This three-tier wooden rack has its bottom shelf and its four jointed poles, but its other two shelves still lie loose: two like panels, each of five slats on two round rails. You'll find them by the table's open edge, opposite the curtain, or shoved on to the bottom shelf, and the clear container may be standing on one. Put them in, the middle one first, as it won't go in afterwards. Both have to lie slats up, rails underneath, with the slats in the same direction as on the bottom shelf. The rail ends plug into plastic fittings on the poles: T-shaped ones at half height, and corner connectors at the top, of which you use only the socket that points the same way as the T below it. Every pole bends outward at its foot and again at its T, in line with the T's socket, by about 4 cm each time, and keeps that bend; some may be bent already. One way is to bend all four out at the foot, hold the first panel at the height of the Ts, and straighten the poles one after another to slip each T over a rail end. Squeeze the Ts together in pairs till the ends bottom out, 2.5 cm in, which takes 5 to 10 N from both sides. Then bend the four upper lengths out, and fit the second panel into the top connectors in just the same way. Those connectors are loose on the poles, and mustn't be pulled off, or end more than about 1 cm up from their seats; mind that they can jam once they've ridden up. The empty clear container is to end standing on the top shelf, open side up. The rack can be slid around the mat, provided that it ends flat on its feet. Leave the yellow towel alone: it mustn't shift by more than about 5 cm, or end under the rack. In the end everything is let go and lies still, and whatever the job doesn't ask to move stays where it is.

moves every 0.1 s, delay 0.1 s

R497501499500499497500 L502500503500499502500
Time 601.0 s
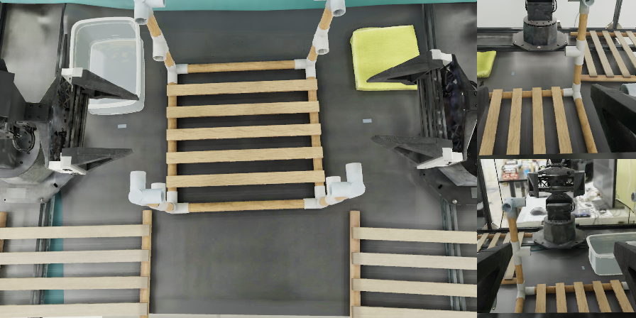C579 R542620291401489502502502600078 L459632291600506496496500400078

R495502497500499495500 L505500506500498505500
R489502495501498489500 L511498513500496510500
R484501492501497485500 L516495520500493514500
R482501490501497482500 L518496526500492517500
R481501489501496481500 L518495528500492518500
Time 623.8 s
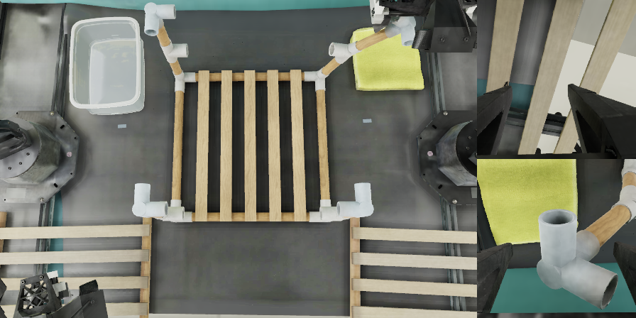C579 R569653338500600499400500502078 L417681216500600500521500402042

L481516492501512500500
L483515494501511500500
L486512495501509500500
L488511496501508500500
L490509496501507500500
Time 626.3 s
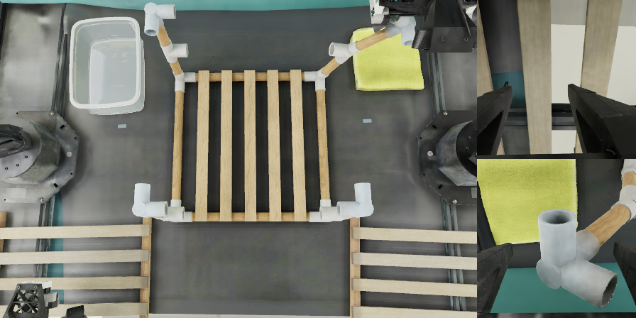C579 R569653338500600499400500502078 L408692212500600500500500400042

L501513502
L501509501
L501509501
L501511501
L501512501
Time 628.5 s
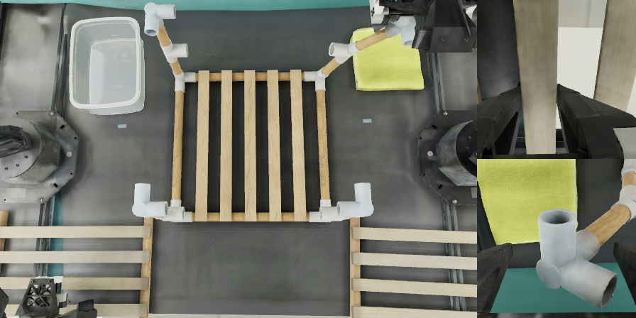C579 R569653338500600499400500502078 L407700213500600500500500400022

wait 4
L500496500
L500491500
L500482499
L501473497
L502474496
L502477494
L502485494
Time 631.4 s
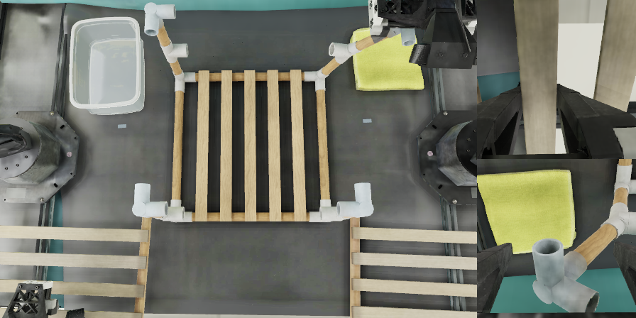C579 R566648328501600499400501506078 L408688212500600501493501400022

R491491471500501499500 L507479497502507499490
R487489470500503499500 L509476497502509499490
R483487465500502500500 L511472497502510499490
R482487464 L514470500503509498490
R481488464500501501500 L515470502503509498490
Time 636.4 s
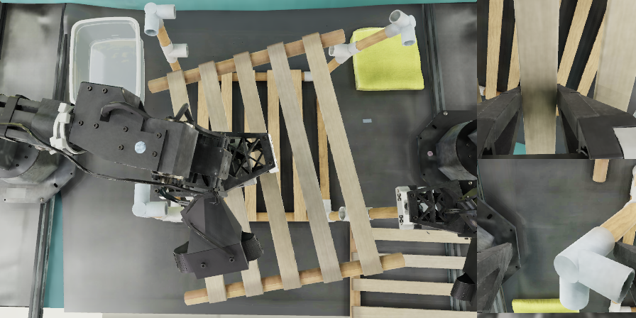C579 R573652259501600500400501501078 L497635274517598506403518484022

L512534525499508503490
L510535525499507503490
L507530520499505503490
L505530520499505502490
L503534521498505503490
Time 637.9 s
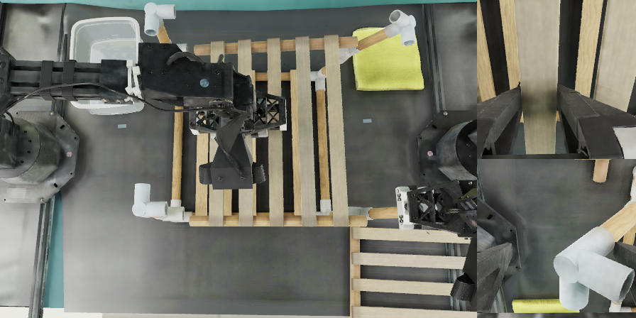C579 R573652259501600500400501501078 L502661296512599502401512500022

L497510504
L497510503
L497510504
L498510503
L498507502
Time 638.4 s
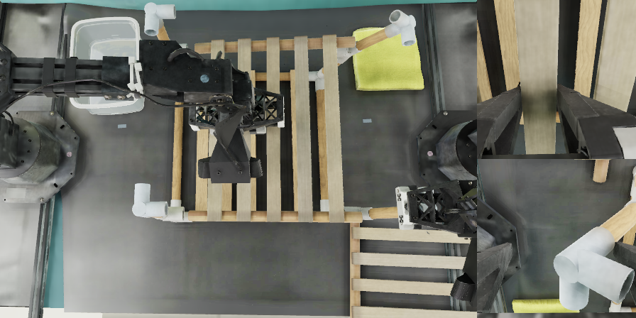C579 R573652259501600500400501501078 L501664298512599501401512501022

L498506501
L498506499
L499505499
L499505499
L499503500
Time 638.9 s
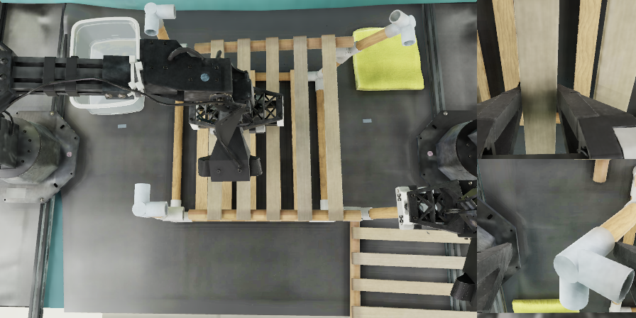C579 R573652259501600500400501501078 L501665298511599501401511501022

L499502500
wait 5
L499500500
hold
L497500501
L496498502499500499490
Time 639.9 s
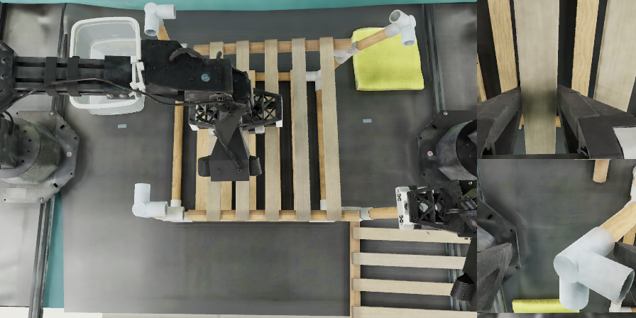C579 R573652259501600500400501501078 L500666298510599500401510501022

L495498502
L495495503499499498490
L495493503
L497494502499498498490
L498493501
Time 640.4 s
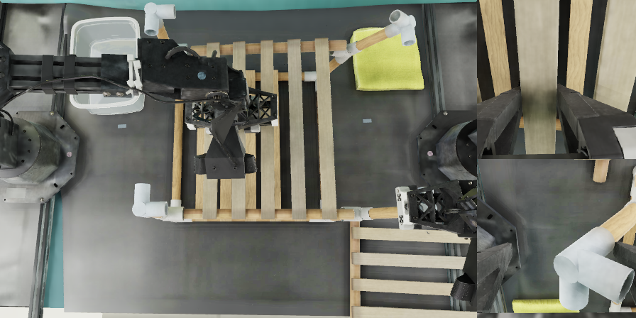C579 R573652259501600500400501501078 L498667299510599499401510500022

L499493501
L499493501
L499494501
L500494501
L500496500
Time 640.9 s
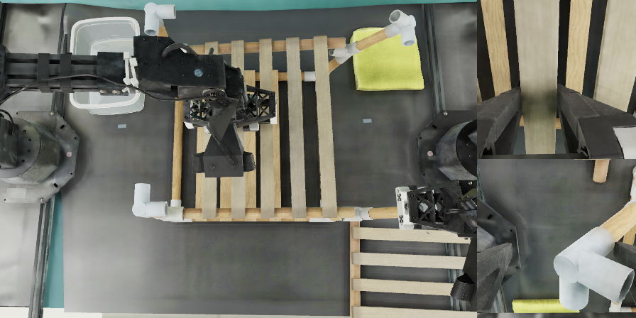C579 R573652259501600500400501501078 L498666299512599498401512500022

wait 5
L500500500
L500501499
L500502499501500500490
L498501499
L496501498501500501490
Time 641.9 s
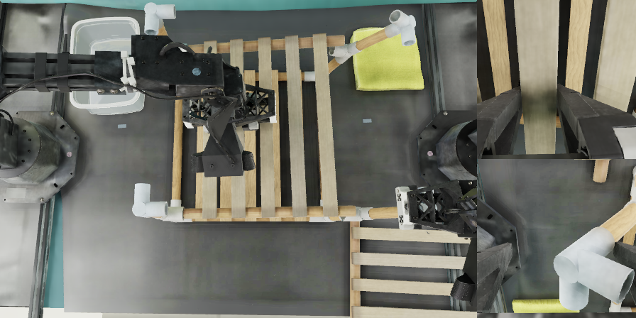C579 R573652259501600500400501501078 L498666300512599499401512499022

L495500497
L495500497501501502490
L494501497
L493501498500501503490
L493501498
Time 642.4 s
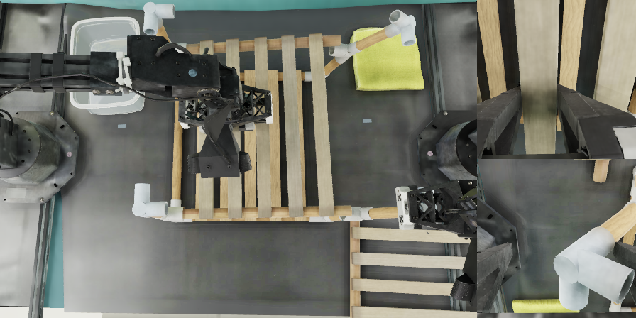C579 R573652259501600500400501501078 L496666299510599499401510499022

L493501499500501503490
L494501500
L493500500501501502490
L492501500501500503490
L493501500501501504490
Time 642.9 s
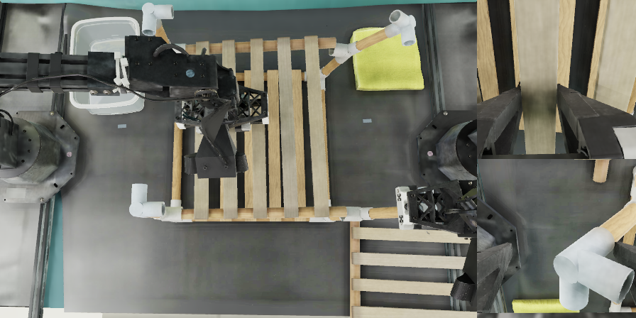C579 R573652259501600500400501501078 L494666299508600499400508498022

L493501499500501505490
L494502499500501505490
L495503499500501505490
L497503500500501504490
L498505500501501504490
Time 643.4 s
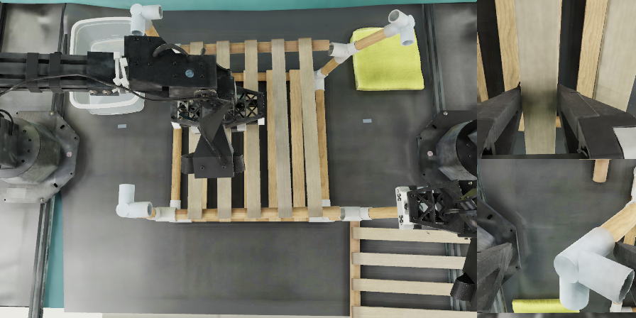C579 R573652259501600500400501501078 L491666299503600499400503498022

L499507500
L499509500
L499510499
L497509499
L496509499
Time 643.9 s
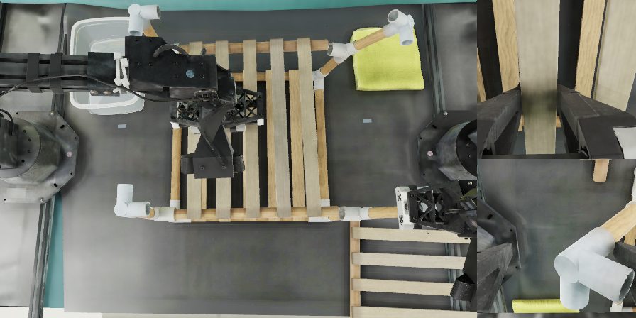C579 R573652259501600500400501501078 L491667299502600499400502498022

L496508499
L496507499
L497506499500501502490
L499505499
L500504499500501500490
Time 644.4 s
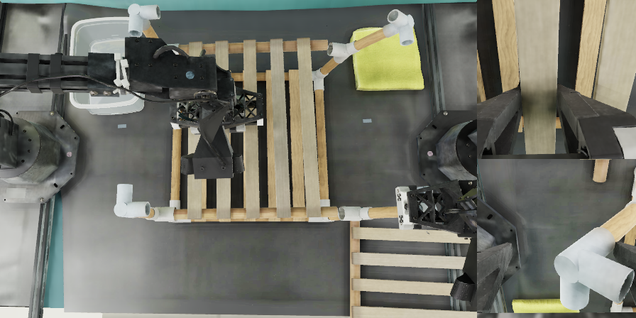C579 R573652259501600500400501501078 L491667299503600499400503498022

L501503499
L501503500
L500504499
L501503500
L500503499
L500503499
L501503499
L500503500
L500503500
L500503499
L500502500
L500502500
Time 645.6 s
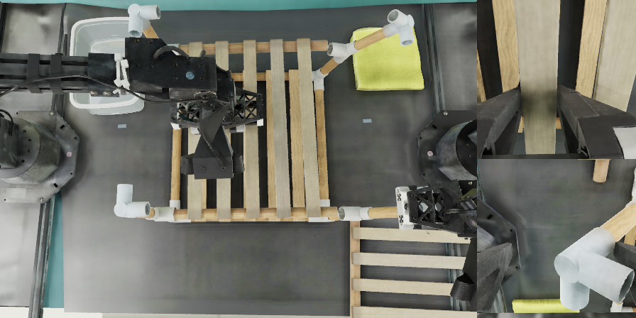C579 R573652259501600500400501501078 L491668299503600499400503498022

hold
hold
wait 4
R494500500
R487500500
R473496499
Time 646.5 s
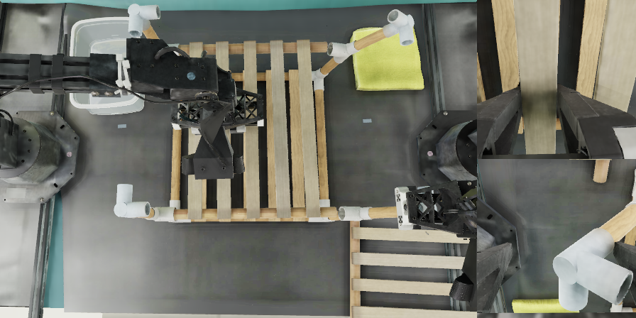C579 R572653259502600501400502500078 L491668299503600499400503499022

R463490499 L500499499
R469490500
R469486500 L500499500500500501490
R466481500
R466481502
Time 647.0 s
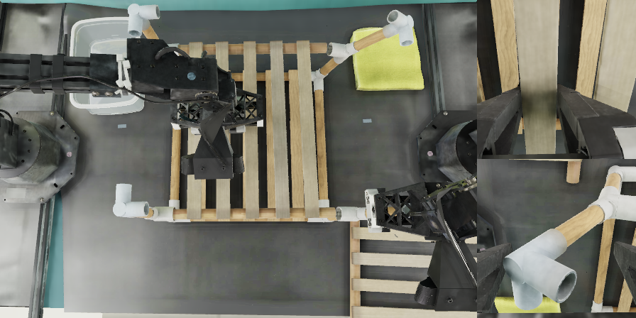C579 R560650258503600500400503500078 L491668299502600499400502499022

R469483502 L503498500
R473485502 L502498500
R476487502 L502498500
R482490502 L502498500
R487491502 L502498500
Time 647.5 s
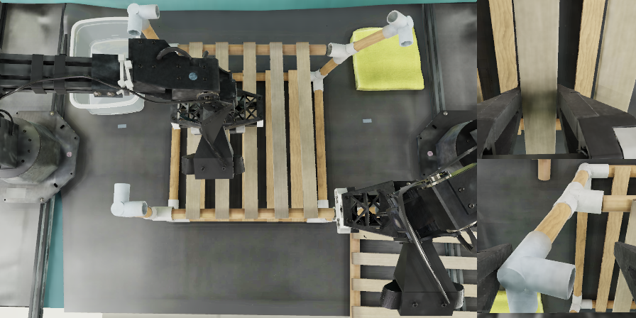C579 R549645258503600500400503500078 L490668299501600499400500499022

R490492502 L502498500
R493494502 L502498500
R495495503 L501498501
R496495503 L501499501
R497495503
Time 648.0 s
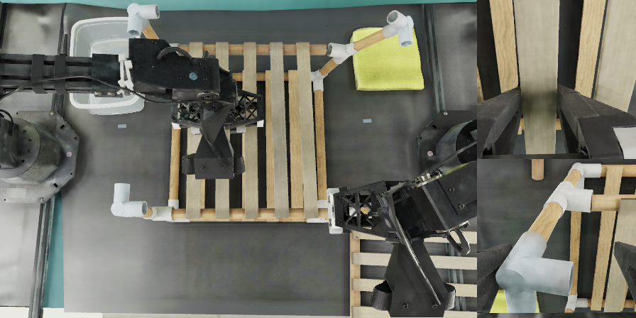C579 R547644258503600500400503500078 L491668299501600499400501499022

R497495503 L501500500499500500490
R497495503 L500501499
R497495502 L499502499499500502490
R498496502 L499503499
R499497501 L500503499
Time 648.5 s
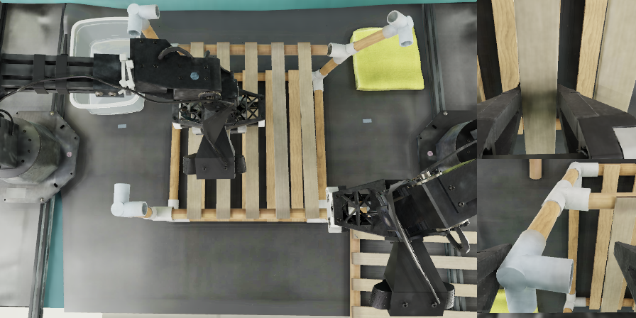C579 R546644258502600500400502501078 L491668299500600499400500499022

L499504499500500502490
R499498500 L499504499
R497498500 L498504500
R495499500 L498503501
R493500500 L498503501
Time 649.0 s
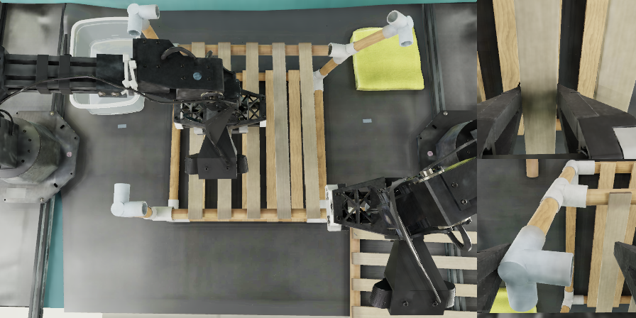C579 R545642259501600500400501501078 L492668299500600499400500499022

R495501499 L497504500
R495501499 L497504500
R494501499 L498504500
R495501500 L498503500
R497502500 L498503500
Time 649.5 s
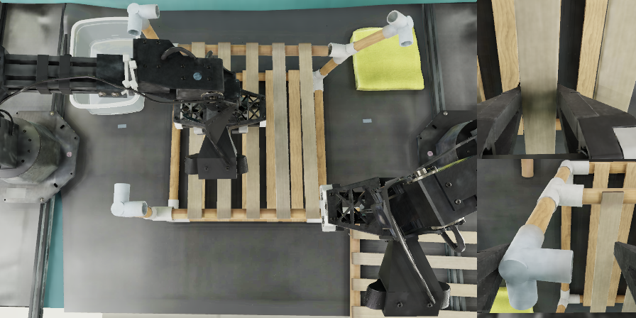C579 R543642258501600500400501500078 L491668299500600499400500499022

R498502500 L498503499
R498502500 L499503499
R498502500 L499503499
R498502500 L499503500
R498502500 L499503500
L499503500
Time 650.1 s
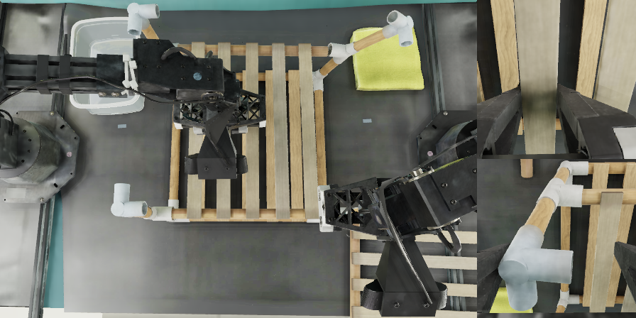C579 R543642258502600500400502501078 L491668299499600499400499499022

L499503500
L499503500
L499503500
R505500501 L499502500
R510500503
R516499512500502500500 L500500500501500500490
R520499521500503499500 L500499499501500499490
R519499531499504498500 L500498500
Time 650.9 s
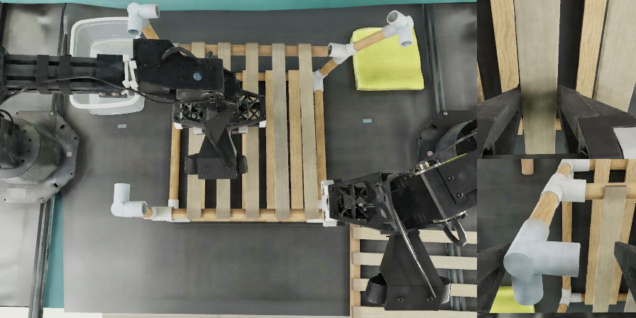C579 R545641262500600500400500503079 L491668299499600500400499499022

R517499536499504498500 L500498500502500498490
R514500530500504498500 L500498500
R514500529500503498500 L500498499
R516501532500502497500 L500497499
R517502538500503497500 L500497500
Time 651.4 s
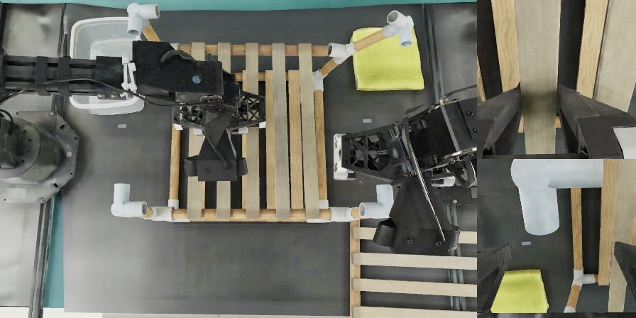C579 R549640277500600499400500508079 L491668299500600501400500499022

R514502525499503497500 L500497500
R515504523499501497500 L500497499
R518506526500499496500 L500498500
R519506534500499496500 L500498500
R516505525500500496500 L500497500
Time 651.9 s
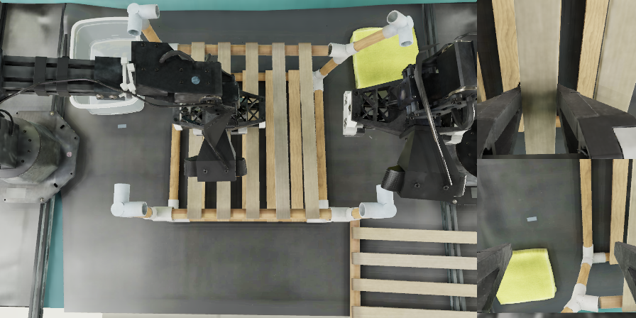C579 R553640292501600499400501510079 L491668299501600501400501499022

R517507524500499496500 L499498500
R519508527500497496500 L500498500
R521510534500497496500 L500498500
R517508524500498496500
R516509523499498496500
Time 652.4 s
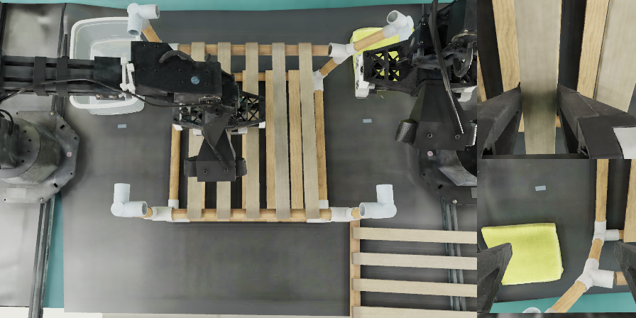C579 R559642306503600500400503508079 L491668299501600501400501499022

R517511526499496496500
R519513534499497496500
R515510523500498497500
R512512523499498497500
R510513526499497498500
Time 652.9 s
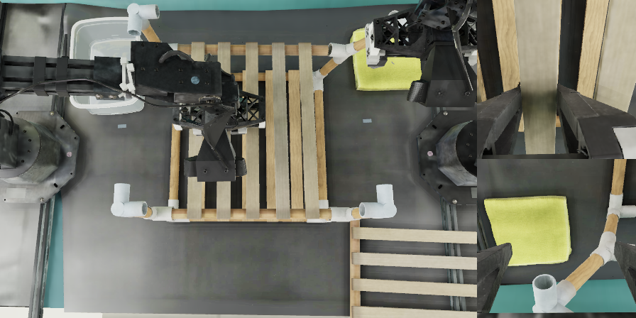C579 R564644318503600501400503502079 L491668299501600501400501499022

R511514530
R507515530498500499500
R503516531497499500500
R496514527
R490509523498501501500
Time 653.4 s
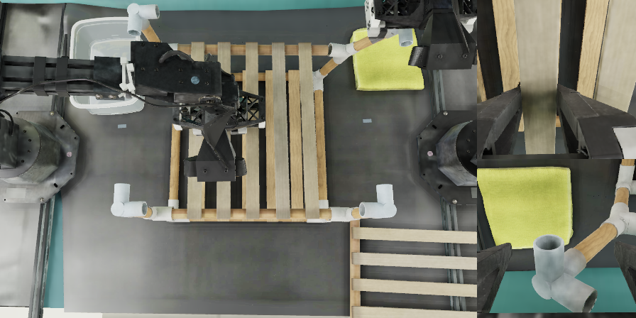C579 R566650334502600500400502502079 L491668299501600501400501499022

R477500513
R467492506
R475493499
R475491494
R474489492
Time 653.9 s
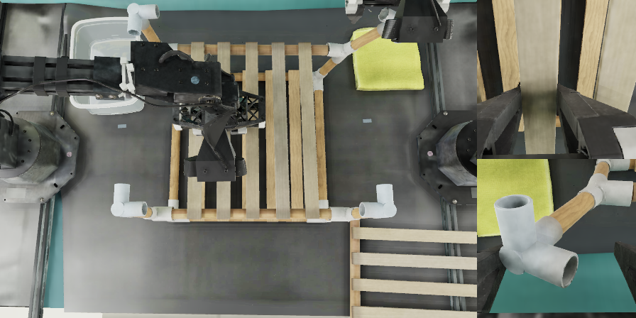C579 R557648341501600500400501503079 L491668299501600501400501499022

R473488491
R480492491
R485494491
R486494491
R489497491
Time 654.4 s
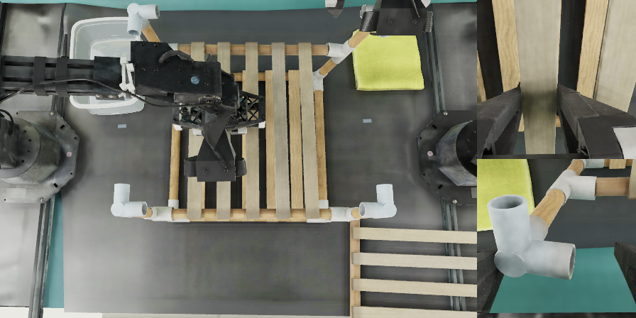C579 R549644341501600500400501503079 L491668299501600501400501499022

R493498491
R496499491
R497499491
R497500490
R497499490
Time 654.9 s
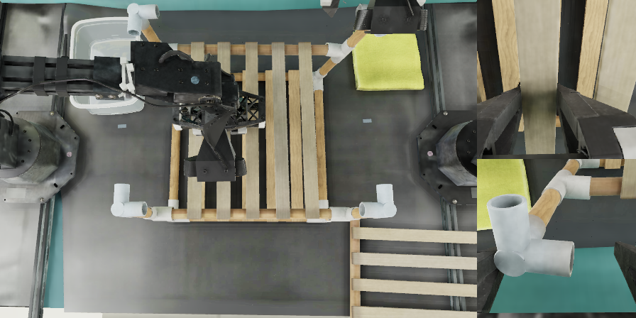C579 R548644340502600500400502503079 L491668299501600501400501499022

R498500492 L500500500
R499500495 L500502500
R500500498 L500502500
L500503500499500500490
L500504500
R499499499 L500504500
R498499499 L500505500
R495498500 L500504500
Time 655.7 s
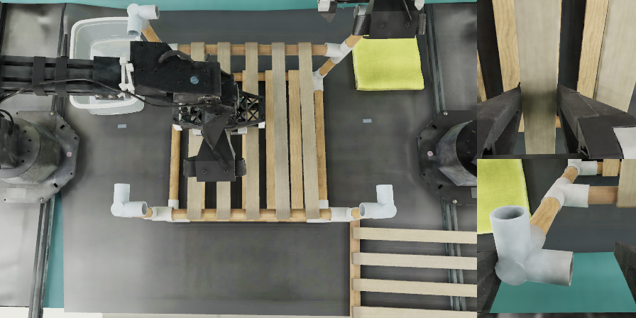C579 R547644338502600499400502502079 L491668299501600501400501499022

R493497501 L500504499
R494498501 L500504500
R494499501 L500504500
R494499502 L500504500
R495500501 L500504499
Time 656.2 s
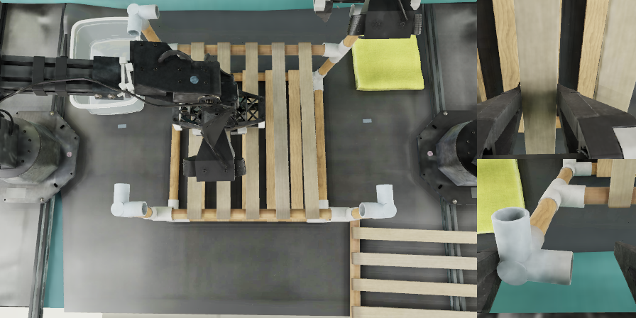C579 R544643338502600499400502501079 L491668299501600501400501499022

R497500502 L500504499
R498500502 L500503500
R498500502 L500503499
R498500502 L500503500
R498501502 L500503500
R498500501 L500503500
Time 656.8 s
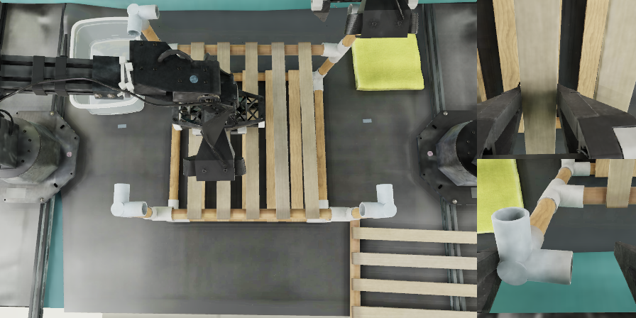C579 R544642338502600499400502502079 L491668299501600501400501499022

R499501501 L500503500
L500503501
L500503500
L500503501
L500503500
L500503501
L500503500
L500502500
L500502500500500501514
L500501501
L500498500500500502515
L500494501500500502505
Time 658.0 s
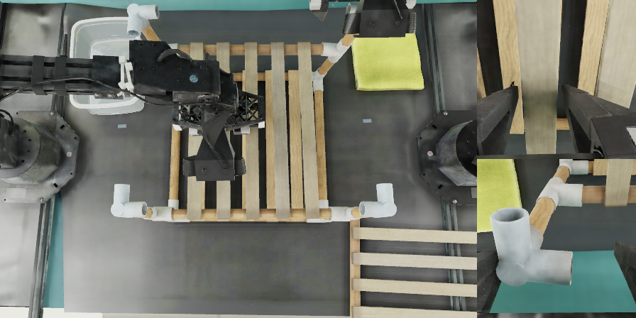C579 R543643339502600499400502502079 L491668299501600500400501499034

L497484502500501501510
L493476503500501501508
L481469506501502501512
L471465510501503500508
L465468513501503500515
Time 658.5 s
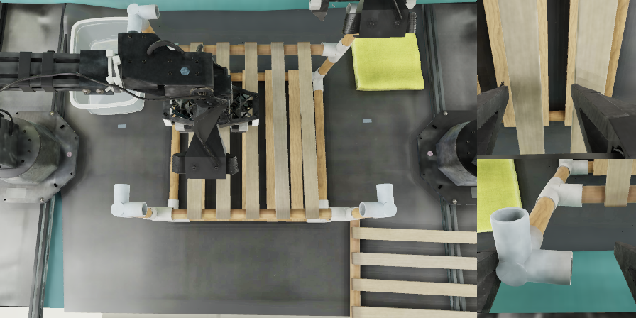C579 R543643339502600499400502502079 L486659299499600499400499504051

L462475515501503502511
L462479514500503503506
L462481516501502502512
L463481518501502502511
L463482519501502502506
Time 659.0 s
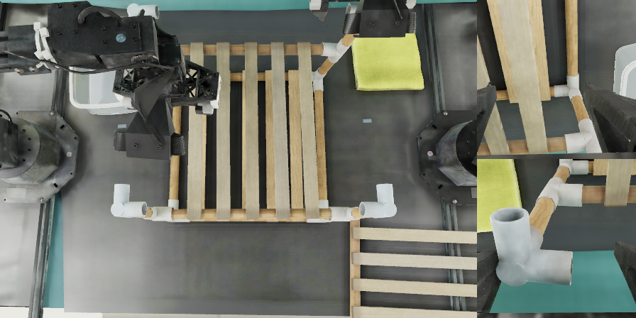C579 R543643339502600499400502502079 L470648304499600499401499510071

L475489514
L478491520501499502506
L478492527501499502506
L476491533501498502500
L483494538501496502500
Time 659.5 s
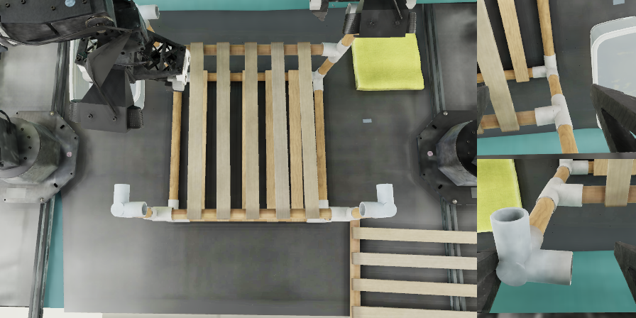C579 R543643339502600499400502502079 L461642313499600500401500512077

L489497541500495502500
L494498535500495502500
L499500532500495501500
L503502529500496501500
L504502528501496501500
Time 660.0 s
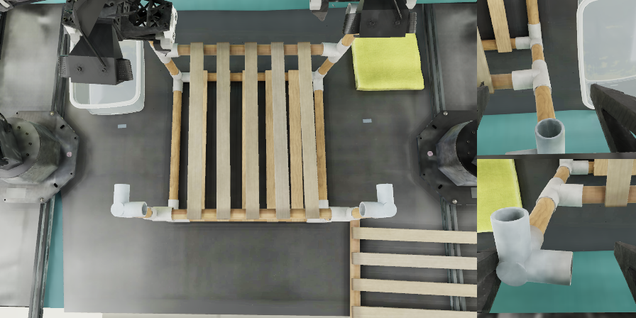C579 R543643339502600499400502502079 L458641325499600500400499507077

L502501519501497501500
L502501516500497501500
L502502516
L501502517500497502500
L501502515500497502500
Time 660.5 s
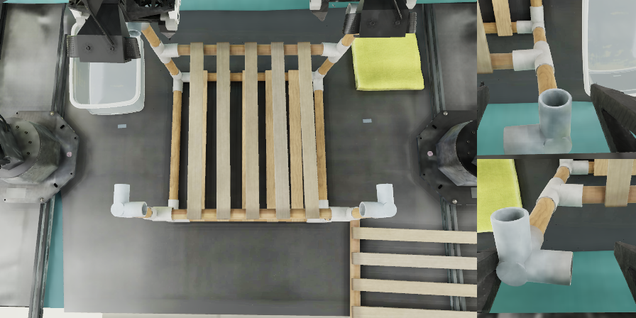C579 R543643339502600499400502502079 L459641333500600500400500504077

L500502514
L500502511
L500502511
L500502512501498501500
L499502512
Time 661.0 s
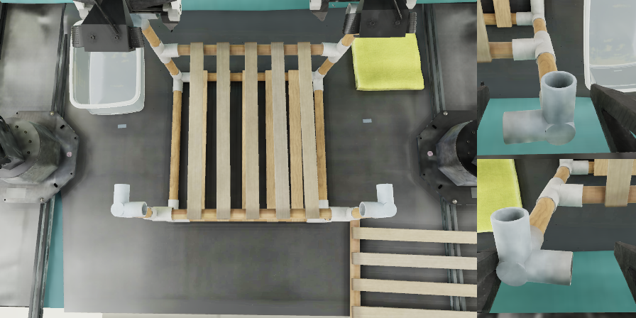C579 R543643339502600499400502502079 L460642336500600500400500503077

L499502510
L499501507
L500501506
L500501505
L499501504
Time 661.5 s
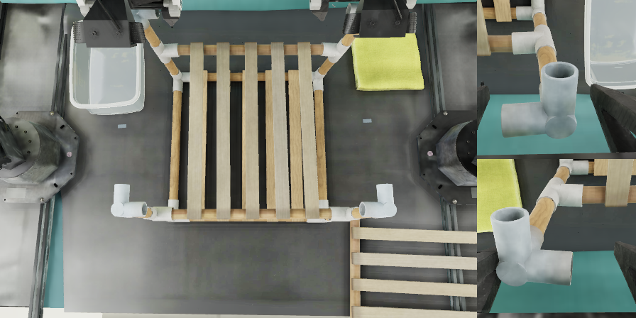C579 R543643339502600499400502502079 L460642337500600500400500502077

L499500502
hold
hold
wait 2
R497499500 L505500500
R494499500 L509500501
